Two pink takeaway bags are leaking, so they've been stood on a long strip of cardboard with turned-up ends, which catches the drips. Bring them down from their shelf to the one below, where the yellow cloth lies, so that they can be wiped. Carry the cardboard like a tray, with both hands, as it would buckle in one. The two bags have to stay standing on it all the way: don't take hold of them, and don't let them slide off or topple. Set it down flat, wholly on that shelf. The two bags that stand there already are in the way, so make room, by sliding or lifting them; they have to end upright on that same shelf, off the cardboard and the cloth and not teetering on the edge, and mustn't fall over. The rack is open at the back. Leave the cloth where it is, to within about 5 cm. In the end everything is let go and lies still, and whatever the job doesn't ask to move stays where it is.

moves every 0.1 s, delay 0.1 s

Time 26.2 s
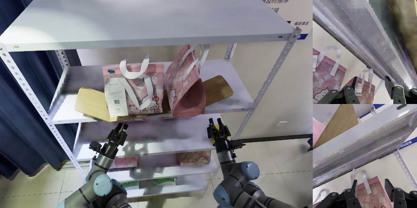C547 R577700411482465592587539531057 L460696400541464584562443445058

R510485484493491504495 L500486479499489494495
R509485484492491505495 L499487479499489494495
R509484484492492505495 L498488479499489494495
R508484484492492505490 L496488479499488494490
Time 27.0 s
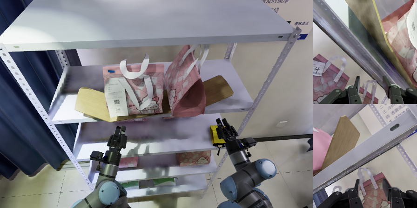C547 R582693404472475593578549537048 L458689390521462590564436459048

R506481486491495505500 L489487482499488493500
R506480487491496506500 L487487484500487493500
R505480488491496506500 L486486485500487492500
R505480489491496506500 L486486486500487492500
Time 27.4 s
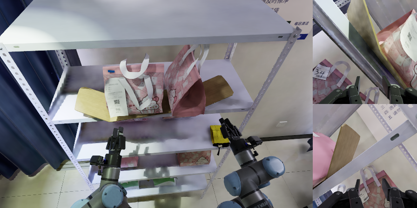C547 R583688401468481593575556537047 L455686386509462592564432466048

R505480489491497505500 L485486487501488492500
R504479490490497505500 L484486488501488493500
R504479490490497505500 L483485489501488493500
R504478491490497506500 L482485490501488493500
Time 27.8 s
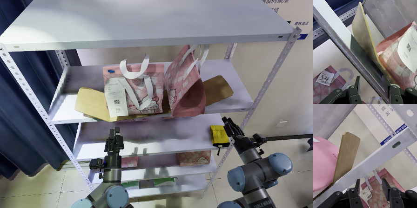C547 R584683398467486593571562534047 L451682383497462592563428472048

R503478492491498506500 L482485491501488493500
R503478493491498506500 L482485492501488493500
R502478494491498506500 L482485493502488493500
R502477495491498505500 L481485494502488493500
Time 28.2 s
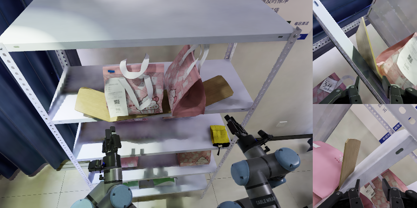C547 R585678396465492593567567531047 L447678381485461591562424478048

R502477496492499505500 L481485494502488493500
R501477497492499505494 L481485495502488493494
R501476498492499505494 L481485496502488493494
R501476499492499505494 L481485496502488493494
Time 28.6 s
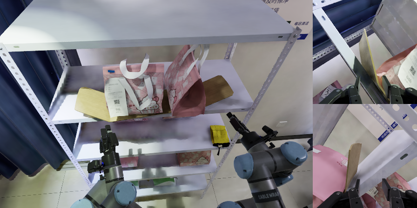C547 R586672395464497593564572527047 L442675380474461588559421483048

R500476501492499505490 L480485497502487493490
R500476502492499506500 L480485498502487492500
R500477502493499506500 L480485499502487492500
R500477503493499506500 L480486500502488493500
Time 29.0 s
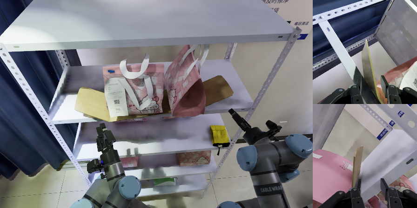C547 R586667395464502593560576522040 L438671379462461584556418488040

R500477503493500505500 L480486501502488493500
R500477504493500505500 L480486501502488493500
R499477504493500505500 L479486501502488493500
R499476505493500505500 L479486502502488493500
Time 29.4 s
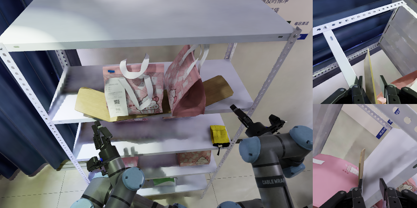C547 R586661396463505593557580518037 L433667379452463579552415492038

R499477505493499505500 L479486502502488493500
R499480505494499504500 L482488502501490494500
R499483504496499504500 L486490502501491495500
R499489503497500503500 L490493501501494497500
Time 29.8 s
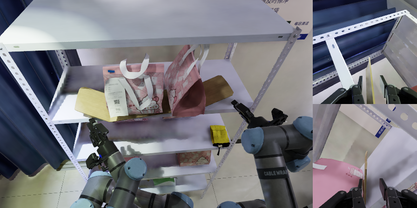C547 R585656397462509592554583514037 L428664379442464573549413496038

R500493501 L494496501500496498500
R500496501 L497498501
hold
hold
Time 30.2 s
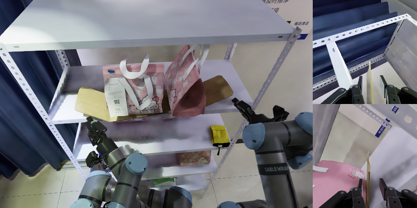C547 R585653398462510592552585512037 L426662380438465571547412497038

hold
hold
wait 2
R497501505501501500500 L497498503
R495501510502502500500 L493496507
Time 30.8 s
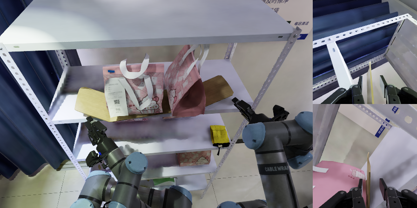C547 R585653398462510592552585512037 L426662380438466571547412498038

R492501515502503500500 L490494510
R491502518502504500500 L487492513
R491502520502504500500 L486492514
R491502520503504501500 L486492514
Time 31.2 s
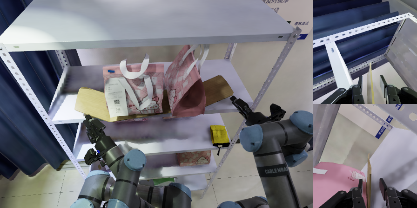C547 R584653402465509593552585512037 L424661382438466571547412498038

R493502516502503501500 L489493511
R493502515502502501500 L490494510
R494502514502502500500 L490494510
R495502511 L492495508
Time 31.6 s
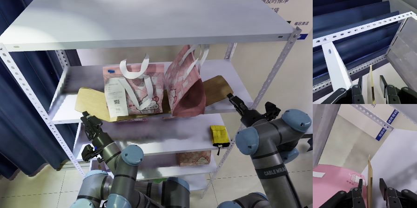C547 R582654405467507594552585512037 L421660385438466571547412498038

R495502511501502500495 L493495508501500500495
R496502511501502500495 L493495507501500500495
R496502511501502500493 L493495507501500500493
R496502510 L493496506
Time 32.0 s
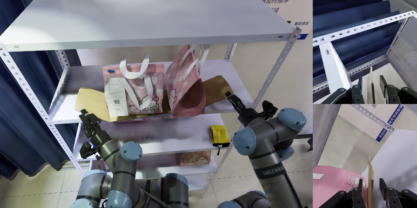C547 R581654408468506595552585512036 L419659387438466571546411498036

R496502509501502500494 L494496506500500500494
R497502508 L495497505
R497502506501501500495 L496497504500500500495
R498502505 L497497503
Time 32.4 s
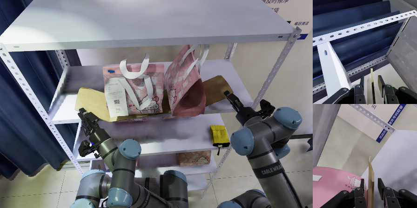C547 R580654410470505595552585512030 L418658388438466571546411497030

R499502503500500500471 L498498502500500501472
R499501502500500500472 L499498501500500501472
R500501501500500500473 L500499500500500501474
R500501501500500500474 L500499500500500500474
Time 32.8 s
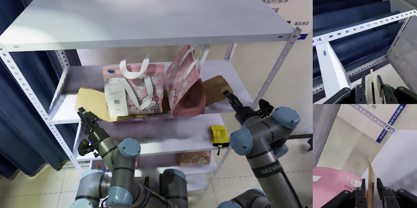C547 R580654411470505595552585512021 L417657389438465571546412497021

R500501500500500500485 L500500500500500500486
R500501500500500500495 L500501500500500500495
R500501500500500500495
hold
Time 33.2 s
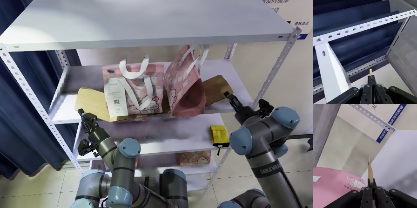C547 R579655411470505595552585512004 L417657389438465571547412497003

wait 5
R500497500 L500498500
R500495500 L500496500
R500490501 L500491500
R500486501 L500487501
R500483502 L500483501
R500481502499500500497 L500481501
R500485502 L500485501
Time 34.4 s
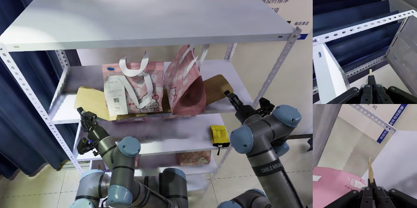C547 R580652412470505595552585512003 L417654389438465571547412497002

R500489501 L500490500
R500493501 L500494500
R500496501 L500497500
R500497501
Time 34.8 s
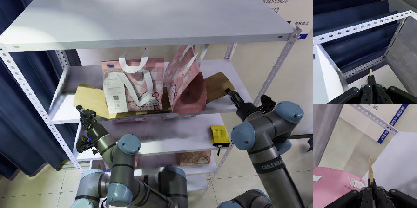C547 R579649412470506595552585511003 L417652389438465571547412497002

R500498501
hold
hold
hold
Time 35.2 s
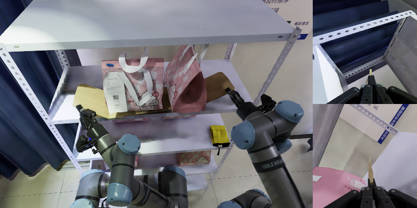C547 R579649412470506595552585511003 L417651389438465571547412497002

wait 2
R502500496 L502500494
R505499492 L505499489
R507498488 L507498484
R508499485 L509498480499499500498
R509499484500499500497 L509498479
R509499483 L510498478
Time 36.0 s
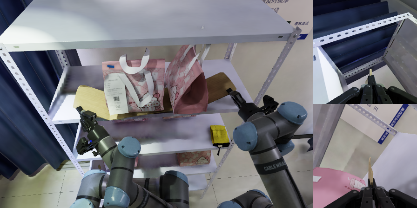C547 R581648409470505595552585512003 L419651386438465570547412498002

R510499483 L510498478
R510499482 L510498477500499500498
R510500482500499500497 L510498477
R510500483 L510498477
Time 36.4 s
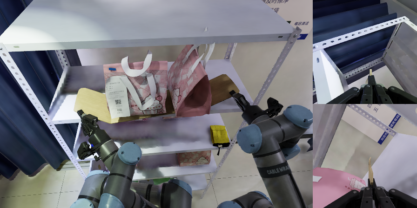C547 R583647406469505595552585512003 L421650381438466570547412498002

R510500483 L510498477500499500498
R510500483500499500497 L510498477
R510500482 L510498477500498500498
R510500482 L510498477
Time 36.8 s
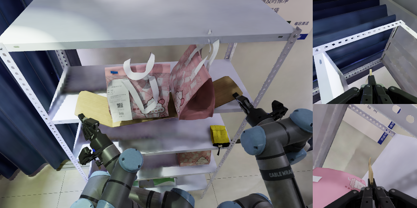C547 R586647401468505595551585513003 L424650375437466570547412499002

R510500482500499500497 L510498477
R510499482 L510499477
R510499482 L510499477
R510499482 L510499477
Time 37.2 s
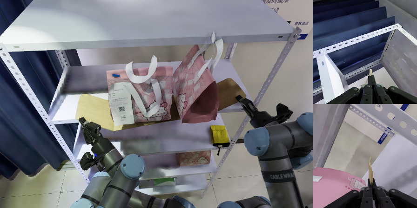C547 R587647398467505594551585513003 L426649370436466569547412499002

R510499481500499500497 L510498476
R510498481 L510498476500499500498
R510498481 L510498476
R510498480 L510499476
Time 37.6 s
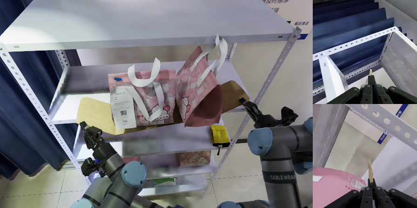C547 R590647393467505594551585514003 L428649365436466569547412499002

R510498480 L510499476
R510498479 L510499476
R510498479 L510499476501499500498
R509498478 L509499476
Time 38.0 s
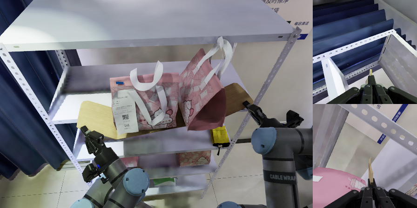C547 R592646389466505594551585514003 L431649359436466569546411500002

R508498478 L508499476
R508498477 L508500476
R508498476500500499497 L507500476
R508499476 L507501476
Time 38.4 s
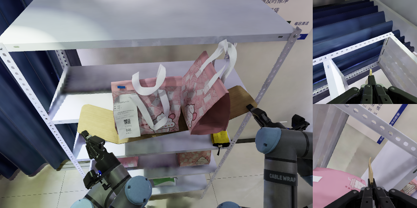C547 R594646383466505594551585514003 L433649354435466568546411499002

R507499476 L506502477
R506500477 L505503478
R506501477501501499497 L505503478
R505501476 L504504479501500500498
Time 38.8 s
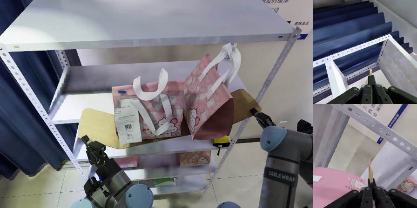C547 R595645377466505594551585514003 L434649349435466568546411499002

R505501476 L504504479
R504503476 L503506480501501499498
R503504476 L502507480
R503506476501501499497 L501509481
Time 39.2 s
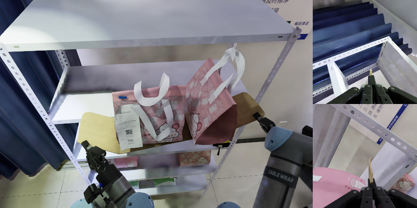C547 R596645371467504594552584515003 L435650343436465568546411498002

R502507476 L501510481
R502507477 L501510481501501500498
R502511480 L501512482
R501514482 L500514483
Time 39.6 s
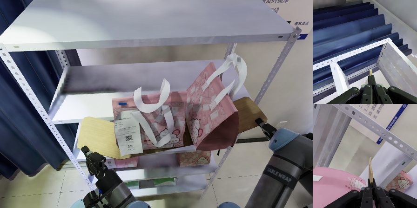C547 R597647366467504594553584515003 L435652340436466569545411498002

R501518484 L500516484
R501520486 L500517484
R500520487 L500517485
R500522490499500501497 L500518486499499501498
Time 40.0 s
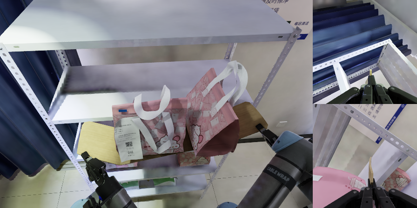C547 R597650362467504594553584515003 L435655336436465569546411497002

R500523493 L500519488
R499524496 L500520489
R499525497 L500521490
R499525498500499501497 L500521490
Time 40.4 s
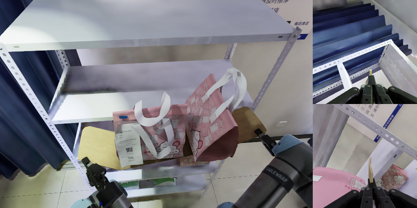C547 R597655360467504594552584514003 L435660333436465569546411498002

R499525499 L500521491500499501498
R499525500 L500521492
R498526501499498501497 L499522493500498501498
R498526501 L499522493
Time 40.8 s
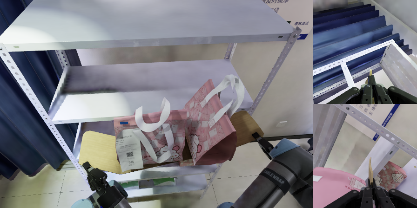C547 R597662360467504594552584515003 L435665331436465568547412498002

R498526502 L499523493
R498526501 L499523494
R498525501 L500524494500498500498
R499525501 L500524495
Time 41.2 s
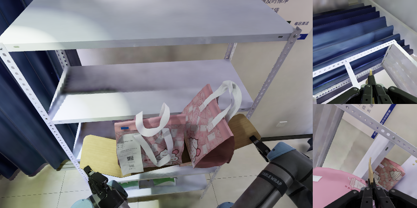C547 R596668360465504594551585515003 L435670329435465567547412499002

R499526501500499500497 L500524495
R499525501 L500524495
R499526501 L499524496
R498525501 L499525496
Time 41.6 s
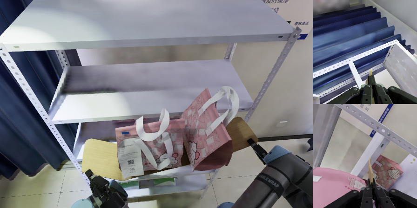C547 R596673360465504594551585515003 L435675329435465567547412499002

R498526500 L499525496
R499526500 L499525496
R499525500500499500497 L500525496500499501498
R499525500 L500525496
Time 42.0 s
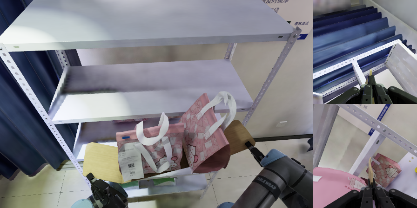C547 R596679360464504593551585515003 L435681328434465567547412500002

R499525500 L500525496
R499525500 L500525496
R499526500 L500526496
R499525500 L500525497
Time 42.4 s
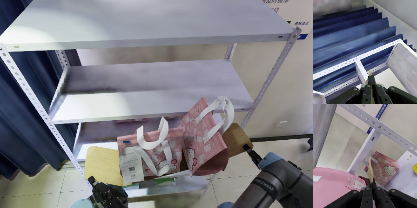C547 R596685360464504593551585516003 L435687327434464566547412500002

R499525500501499500497 L500525497
R499525501 L500525497500499500498
R499526501 L500525497
R499526501 L500525497
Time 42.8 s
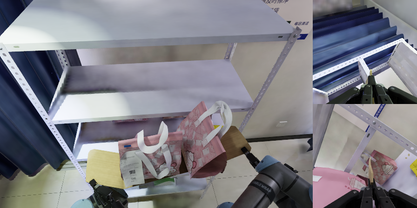C547 R596691361463504593551585516003 L435693326434464566547412500002

R499526501 L500525497
R500526501500499501497 L501524497
R500525501 L501524497
R500525502 L501524497500499500498
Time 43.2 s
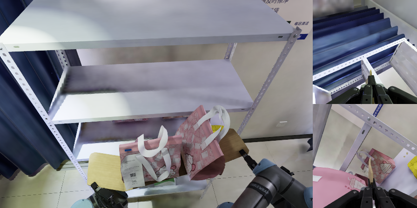C547 R596697361463503593551585517003 L435699325433465566547412500002

R500526502 L501524497
R500526502 L501523498
R501526502499499501497 L502523498500498501498
R501526502 L502522498
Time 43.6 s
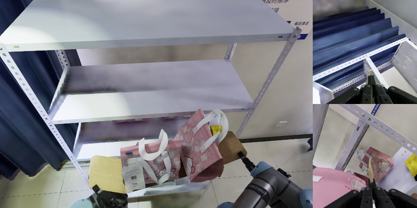C547 R596702361462503593550585517003 L436704325433465565547412501002

R502526502 L503521498
R502526502 L503521498
R502525502500499501497 L503521498
R503525502 L504520498501499501498
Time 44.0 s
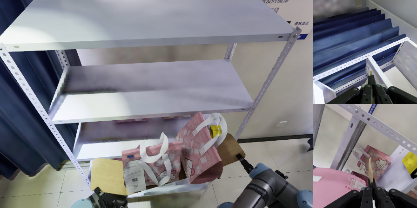C547 R596708362462503592549585517003 L436709324432464564548412501002

R503525502 L504520498
R504525502500499501497 L505519498
R504525502 L505519498500499502498
R504525503500499502497 L506518498
